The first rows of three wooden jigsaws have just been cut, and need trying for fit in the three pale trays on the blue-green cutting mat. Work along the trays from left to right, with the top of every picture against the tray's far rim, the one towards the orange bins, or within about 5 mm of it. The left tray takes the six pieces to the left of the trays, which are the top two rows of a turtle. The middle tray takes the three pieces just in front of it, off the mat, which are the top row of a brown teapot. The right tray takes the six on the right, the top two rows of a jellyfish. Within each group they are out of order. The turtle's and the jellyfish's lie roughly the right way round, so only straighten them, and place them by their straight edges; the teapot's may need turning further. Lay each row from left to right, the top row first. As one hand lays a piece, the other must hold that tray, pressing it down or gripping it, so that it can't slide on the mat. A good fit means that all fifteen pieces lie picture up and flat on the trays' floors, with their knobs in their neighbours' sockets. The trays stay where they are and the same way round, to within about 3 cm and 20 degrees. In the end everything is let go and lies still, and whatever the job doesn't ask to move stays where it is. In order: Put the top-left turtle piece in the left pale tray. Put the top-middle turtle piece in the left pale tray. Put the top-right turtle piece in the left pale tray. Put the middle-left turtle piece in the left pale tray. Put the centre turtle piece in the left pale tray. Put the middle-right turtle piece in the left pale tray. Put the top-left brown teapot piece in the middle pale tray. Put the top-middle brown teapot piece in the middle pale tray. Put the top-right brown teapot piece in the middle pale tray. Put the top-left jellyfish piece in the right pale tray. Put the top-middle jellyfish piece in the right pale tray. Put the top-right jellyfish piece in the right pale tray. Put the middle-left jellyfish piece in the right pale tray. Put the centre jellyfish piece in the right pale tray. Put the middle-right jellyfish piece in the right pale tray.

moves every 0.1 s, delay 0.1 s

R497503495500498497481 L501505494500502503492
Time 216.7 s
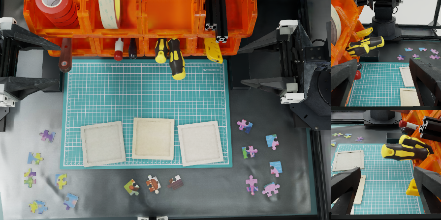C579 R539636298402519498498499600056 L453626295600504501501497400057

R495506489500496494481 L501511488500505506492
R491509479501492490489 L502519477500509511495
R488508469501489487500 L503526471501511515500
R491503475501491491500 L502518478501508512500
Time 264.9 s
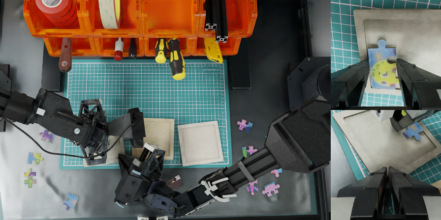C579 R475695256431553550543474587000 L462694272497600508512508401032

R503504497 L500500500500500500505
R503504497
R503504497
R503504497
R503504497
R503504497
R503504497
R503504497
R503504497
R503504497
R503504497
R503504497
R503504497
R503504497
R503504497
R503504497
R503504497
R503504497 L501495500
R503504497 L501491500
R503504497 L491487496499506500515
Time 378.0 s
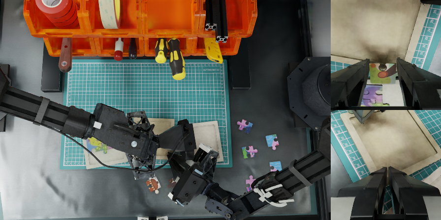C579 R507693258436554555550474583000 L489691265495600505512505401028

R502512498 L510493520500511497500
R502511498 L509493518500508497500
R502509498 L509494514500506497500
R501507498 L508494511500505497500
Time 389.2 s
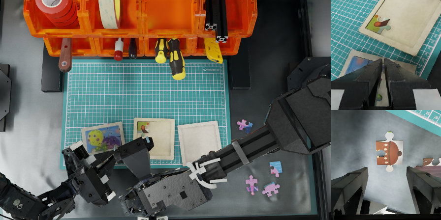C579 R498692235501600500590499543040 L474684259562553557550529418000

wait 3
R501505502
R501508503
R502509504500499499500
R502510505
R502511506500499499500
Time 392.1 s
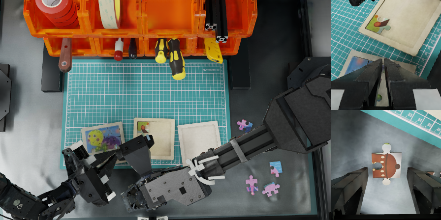C579 R498698237500600499589500545040 L474684259562553557550529418000

hold
hold
R501501500
R501502501
R501502500
R501502500
R501502500
R501502500
R501502500
R501502500
R501502500
R501502500
R501502500
R501502500
R501502500
R502502501
R502502501
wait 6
R501501500500500500483
R501501500500500500483
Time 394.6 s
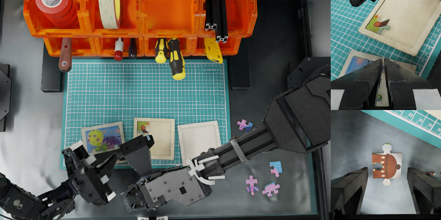C579 R498698237500600499589501545035 L474684259562553557550529418000

R501501500501500499490
hold
R501502500
hold
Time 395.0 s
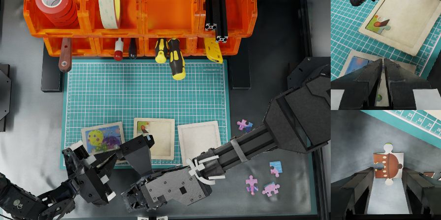C579 R499698237500600499589500545028 L474684259562553557550529418000

R500498501500500500506
R500495501
R500494500
R500495500
R500495499
R500495499
R499495500
R499495500
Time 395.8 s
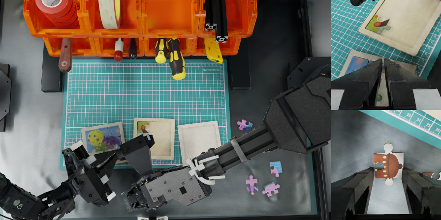C579 R499698237501600500589500545028 L474684259562553557550529418000

R499495499
R499496499
R498496500
R499496499
R499496499
R499496499
R499496500
R499496500
R498497500
R499497499
hold
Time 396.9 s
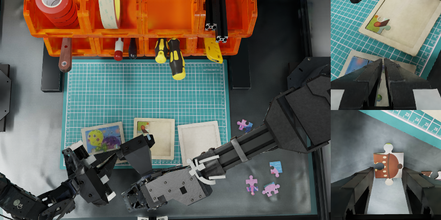C579 R499697237501600500589499545028 L474684259562553557550529418000

R499498500
hold
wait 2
R500493505501494500500
R500486511501487500500
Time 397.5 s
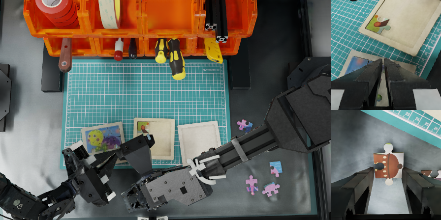C579 R499696237501600500588500547028 L474684259562553557550529418000

R502482529502475499500 L511503498
R503483547503465499500 L522507497
R502489564503461499500 L530511498
R502494570503461499500 L532513501
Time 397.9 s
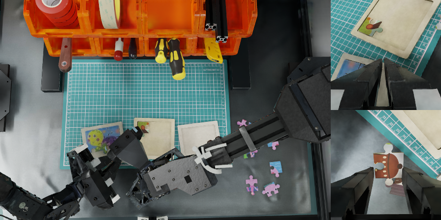C579 R501690249501600502562498579028 L480687257563554556549529418000

R501502562504461498500 L524513502
R501507550504460497500 L516511502500500499500
R500511533503467497500 L509509502
R500512521502474498500 L506507501
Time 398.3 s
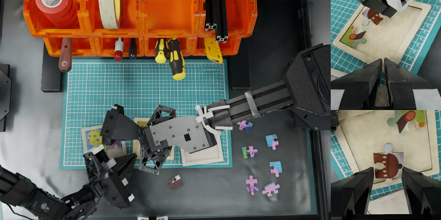C579 R501690268502600506517494598028 L485691257563553556549530418000

R499510511501486499500 L504506501
R499508506500495499500 L502505502
R499507504 L501505501
R499507504 L500507501
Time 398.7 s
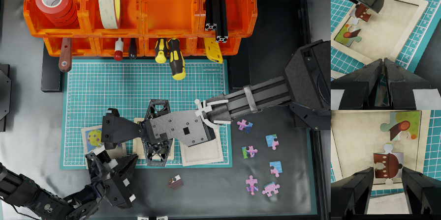C579 R501691270501600506505493600028 L486693257564553556549529418000

R499507503 L500506502
R500507502 L499506502
R500506501 L499506502
R500507502 L499506501
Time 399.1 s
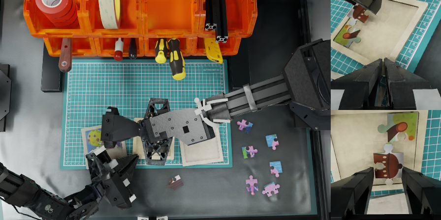C579 R500691271501600506505494600028 L486693257564552557549529418000

R500506502 L499506501
R500506502 L499506501
R501506501 L499506502
R501504499 L499506502
R500503499 L499506502
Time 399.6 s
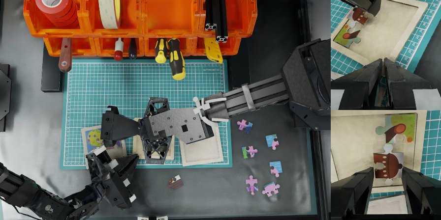C579 R501693271501600506505494600028 L486693257564552557549529418000

L499506502
L499506502
L499506502
L499506502
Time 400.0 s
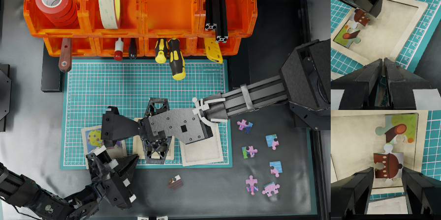C579 R501693271502600506505494600028 L486693257564552557549529418000

L499506502
L500501502
L501496502
L501493501
L501489502
L501485501
L502480501
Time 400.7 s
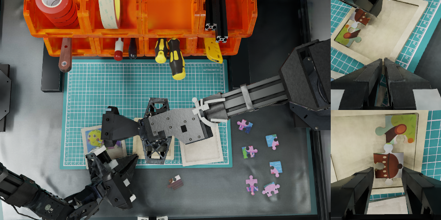C579 R501693271502600506505494600028 L486692256563553557548531418000

L503486506
L504494511
L503497512
L502500510
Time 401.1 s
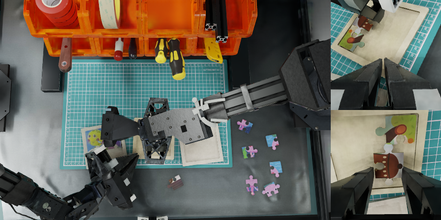C579 R501693271502600506505494600028 L486690258563553556548530418000

L502501506
L501503505
L501505504
L499507505
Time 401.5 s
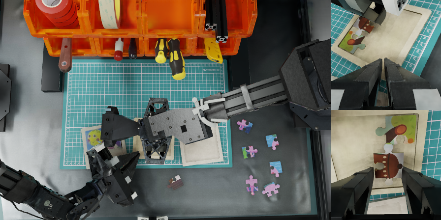C579 R500693271502600506505494600028 L487691258564553556549529417000

L499508505
L498508505
L498509504
L498506503
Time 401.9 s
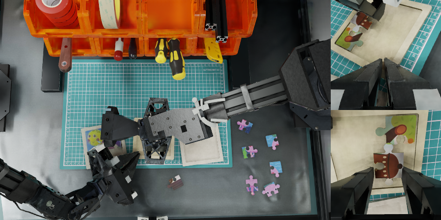C579 R500693271502600506505494600028 L487693258564553556549528418000

L498505503
L498505503
L498505504
L498505504
L498505503
L498505503
L498504503
L498504503
L498504503
L498504503
L498504503
L498504503
R501502503 L498504503
R500504505 L498504503
R501505508501499500500 L498504503
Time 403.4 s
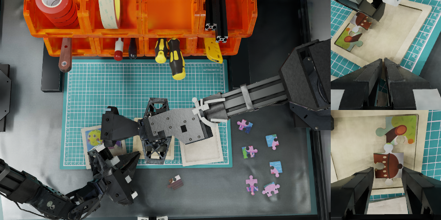C579 R500693271501600506505494600028 L487693258564552556549528418000

R502506510 L498504503
R503507509 L498504503
R503505507 L498504503
R503505505 L498504503
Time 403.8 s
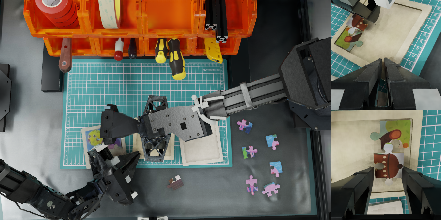C579 R500694273500600506505494600028 L487693258564552556549528418000

R503506505 L498504503
R503505505 L498504503
R503505505 L498504503
R502505504 L498504503
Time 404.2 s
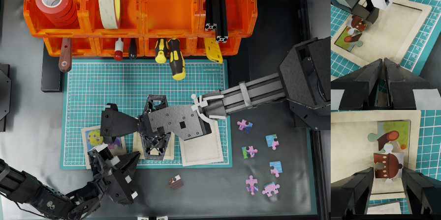C579 R499694273500600506505494600028 L487693258564552556549528418000

R503505503 L498504503
R503505503 L498504503
R503504503 L498504503
R503504503 L498504503
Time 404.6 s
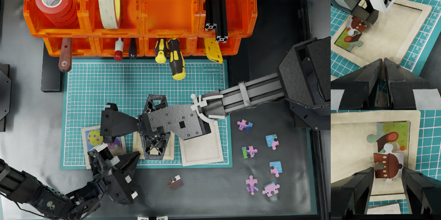C579 R499695273500600506505494600028 L487693258564552556549528418000

R503504503 L498504503
R503504503 L498504503
R503504503 L498504503
R502502502 L498504503
L498504503
L498504503
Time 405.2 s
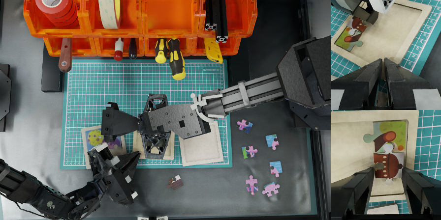C579 R500696274501600507505493600028 L487693258564552556549528418000

L498504503
L498504503
L498504503
L498504503
L498504503
R500497500 L498504503
R500494500 L498504503
R500494498 L498504503
R500494496 L498504503
R500495494 L498504503
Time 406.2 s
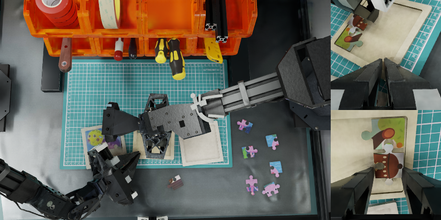C579 R501696274503600507505493600028 L487693258564552556549528418000

R500496494 L498504503
R499497497 L498504503
R498497499 L498504503
R498497499 L498504503
R498497499 L498504503
R497497499 L498504503
R497498500 L498504503
R497498500 L498504503
R497499500 L498504503
R497499499 L498504503
R498500499 L498504503
R498500499 L498504503
L498504503
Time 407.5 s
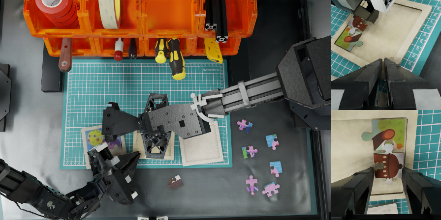C579 R500696274502600507505493600028 L487693258564552556549528418000

L498504503
L498504503
L498504503
L498504503
L498504503
L498504503
L498504503
L498504503
L498504503
L498504503
L498504503
L498504503
R500497500 L498504503
R499494500 L498504503
R501494498 L498504503
R501494496 L498504503
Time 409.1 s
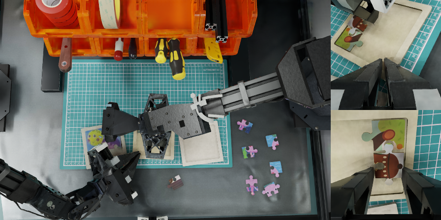C579 R501696274502600507504493600028 L487693258564552556549528418000

R500494495 L498504503
R501495495 L498504503
R500496497 L498504503
R499496499 L498504503
R498497499 L498504503
R498497500 L498504503
R498498501 L498504503
R499498501 L498504503
R499498500 L498504503
R498499500 L498504503
R499500500 L498504503
L498504503
L498504503
L498504503
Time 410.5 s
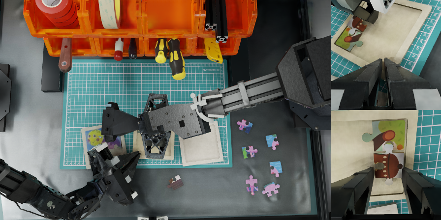C579 R500696275502600507505493600028 L487693258564552556549528418000

L498504503
L498504503
L498504503
L498504503
L498504503
L498504503
L498504503
L498504503
L498504503
L498504503
L498504503
L498504503
L498504503
R500499501 L498504503
R499498501 L498504503
L498504503
R499499500 L498504503
R499500500 L498504503
R499501500 L498504503
L498504503
L498504503
L498504503
L498504503
L498504503
L498504503
L498504503
L498504503
L498504503
L498504503
L498504503
L498504503
L498504503
R500500500499500500514 L498504503
R500500500500500500509 L498504503
L498504503
L498504503
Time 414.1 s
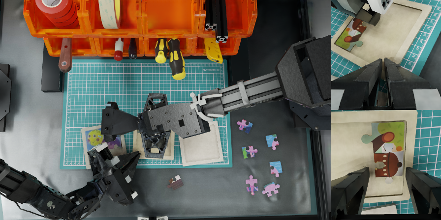C579 R500696275501600507504493600037 L487693258564552556549528418000

L498504503
L498504503
L498504503
L498504503
L498504503
L498504503
L498504503
L498504503
L498504503
L498504503
L498504503
L498504503
L498504503
L498504503
L498504503
R500495500 L498504503
R499491500 L498504503
R499492500 L498504503
R498493499 L498504503
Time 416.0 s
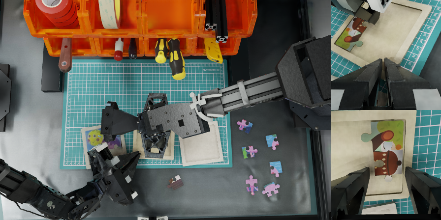C579 R500695275502600507504493600037 L487693258564552556549528418000

R501490491499511502514 L498504503
R504486483499522502514 L498504503
R510486466498528503509 L498504503
R514486450498529504500 L498504503
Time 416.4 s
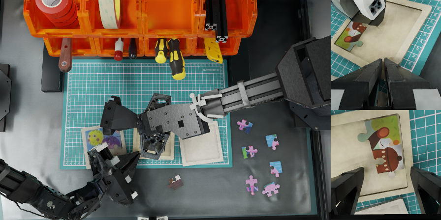C579 R501694272504600507529492595050 L487693258564552556549528418000

R517488441498529504500 L498504503
R519491439497528503500 L498504503
R518494443497528503500 L498504503
R517498445497529503500 L498504503
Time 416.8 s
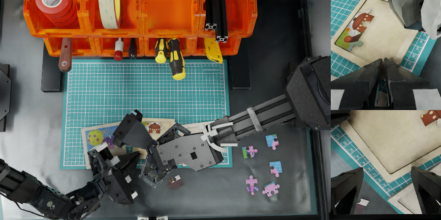C579 R507693252503600504564495577050 L487693258564552556549528418000

R514500456497529503500 L498504503
R511503466497529503500 L498504503
R507506480498524501500 L498504503
R505508489498519500500 L498504503
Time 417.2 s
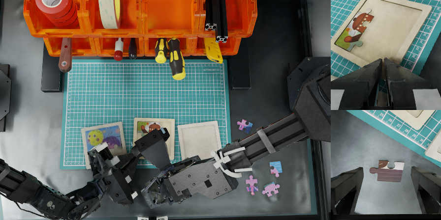C579 R510693240500600500588500548050 L487693258564552556549528418000

R504508495499509500500 L498504503
R504505497 L498504503
R506505498 L498504503
R506504499 L498504503
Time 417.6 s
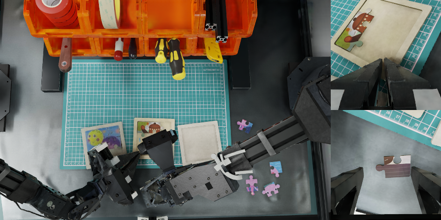C579 R509694239499600499592501540050 L487693258564552556549528418000

R507504499 L498504503
R505503499 L498504503
R503502499 L498504503
L498504503
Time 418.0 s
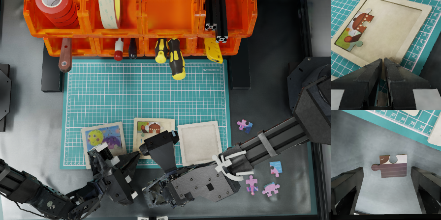C579 R511695239500600499591500541050 L487693258564552556549528418000

L498504503
L498504503
L498504503
L498504503
L498504503
L498504503
L498504503
L498504503
L498504502
R499503500500499500500 L498504503
R500506500500497500500 L499503502
R500506500 L498504503
R500505501 L498504503
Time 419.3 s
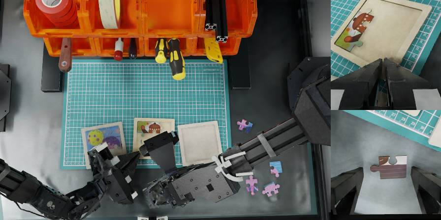C579 R511696239500600500590500543050 L487693258564552556549528418000

R501505500 L498504503
R500504501 L498504503
R500503501 L498504502
R501503500 L498504502
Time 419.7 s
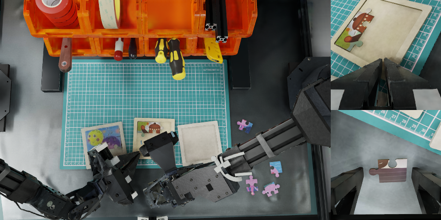C579 R511698239500600500590500543050 L487693258564552556549528418000

R501502500 L499503502
L498504503
R501502501 L498504503
R501502501500500499484 L498503503
R501502501500500499484 L498504502
R501502500500500499490 L498504502
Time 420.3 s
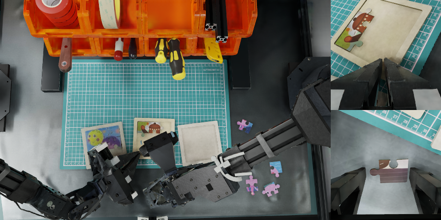C579 R511698239500600499590501543039 L487693258564552556549528418000

L499504502
L498503503
R501502501 L498503503
R501498501500500500506 L498504503
R501495501 L498504502
R501495501 L499503502
R501495501 L498503503
R500495500 L498504503
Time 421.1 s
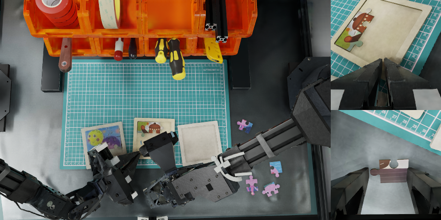C579 R511698239500600500590500543038 L487693258564552556549528418000

R500495500 L498503503
R499495500 L498504502
R499495500 L498504502
R499495500 L499503502
R499496500 L498504503
R499496500 L498504503
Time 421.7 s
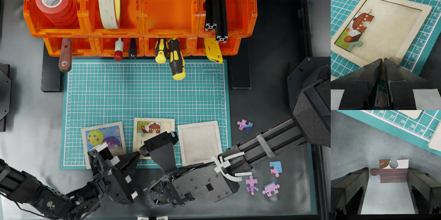C579 R512698239501600500590499543038 L487693258564552556549528418000

R498496499 L498504503
R498496499 L498504503
R498496499 L499503502
R498497499 L498504502
R498497499 L498503503
R499498500 L498503503
R499498500 L498504503
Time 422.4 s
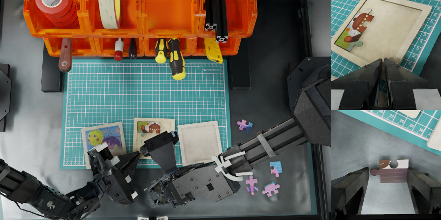C579 R512697239501600500590500543038 L487693258564552556549528418000

L499504502
L498504502
L498503503
R499494505501494500500 L498503502
R498487510501488500500 L498504503
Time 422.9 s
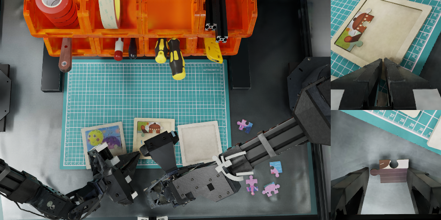C579 R512696239500600500589500545038 L487693258564552556549528418000

R495484530502474499500 L498504502
R492484548502465499500 L498504503
R489491564503461499500 L498504503
R488497569503460499500 L498504503
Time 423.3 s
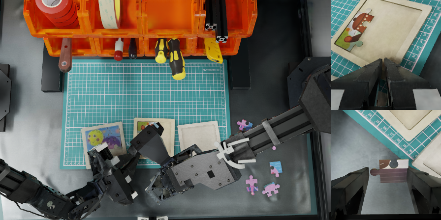C579 R510691251501600501563499578038 L487693258564552556549528418000

R490504559503459499500 L498504502
R491508548503459498500 L498504502
R493510533502467498500 L498503503
R495511520502474498500 L498503503
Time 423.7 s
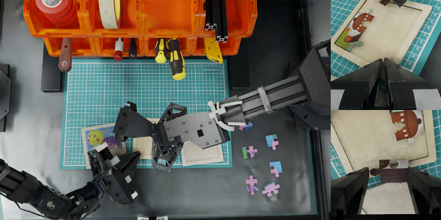C579 R507691269501600504518496598038 L487693258564552556549528418000

R498511511501486499500 L499503502
R499511507501495499500 L498504502
R501512504 L498503503
R500511505 L498503503
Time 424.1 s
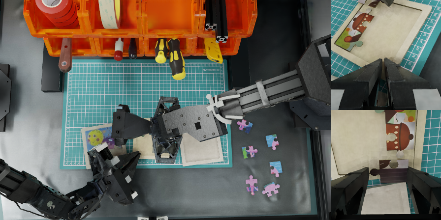C579 R506692271499600504506496600038 L487693258564552556549528418000

R501511504 L498504503
R502511504 L499503502
R502511503 L499503502
R502511503 L498504503
R502509503 L498504503
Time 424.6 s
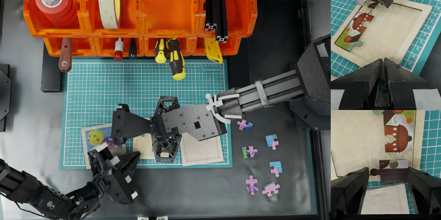C579 R506693272500600504506496600038 L487693258564552556549528418000

R501506502 L498504503
R501503501 L498504503
L498504503
L498504502
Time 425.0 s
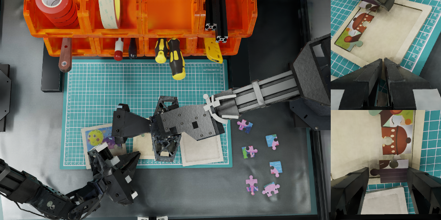C579 R506694272501600505506495600038 L487693258564552556549528418000

L498504502
L499503502
L498503502
L498503502
L498504503
R500501501 L498504503
R500503502 L498504503
R500503503 L499503502
R499503503 L499503502
R500502502 L498503502
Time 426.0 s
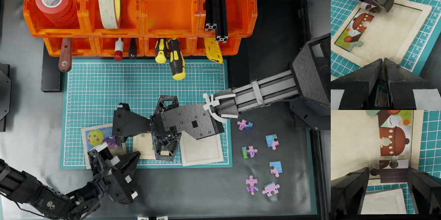C579 R506695273501600505506495600038 L487693258564552556549528418000

R500502501 L498504503
L498504503
R500502500 L498504503
L498504503
L499504502
L499503502
L498503502
L498504503
L498504503
L498503503
L498504503
L498504503
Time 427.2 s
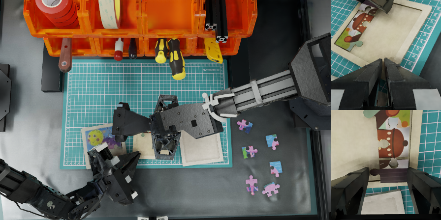C579 R506696273501600505506495600038 L487693258564552556549528418000

L499503502
L499503502
L498503502
L498503502
R500499500 L498504503
R500498500 L498504503
R499498500 L498503502
R499499500 L499504502
R499500500 L499504502
R499500499 L498503502
L498504503
L498504503
L498504503
L498504503
L498504503
L499503502
L498504502
L498503503
L498503503
L498504503
L499504502
L499503502
L498503503
R499498500 L498504503
R499497500 L498504503
R499497500 L498503503
R499498500 L498504503
R499500500 L499503502
L498504502
L498503503
L498504503
L498504503
L498504502
L499503502
L499503502
L498503502
L498504503
L498504503
L498504503
L498503502
L498503502
L498503502
R500500500500499500514 L498504503
R500500500500499500508 L498503502
L498504503
